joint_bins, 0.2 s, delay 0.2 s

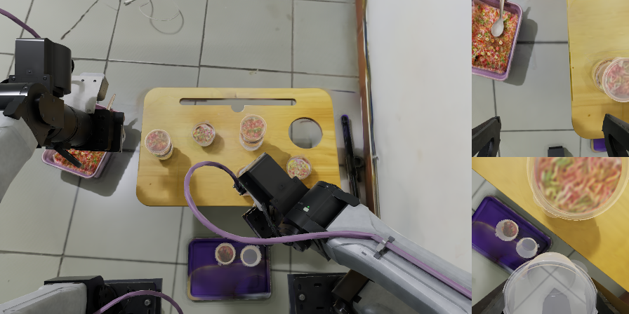R joints 43 68 33 -42 1 6, 156 -85 68, 17 14 -97, 61 -80 -1, 50. L joints 0 83 60 -52 2 4, 297 224 138, 26 -3 -97, -8 -100 2, 75. Camera 58 -12 717, 31 -2 -95, -3 -100 1

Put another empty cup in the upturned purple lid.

160 170 116 178 129 143 132 128 128 127 128 128 127 214
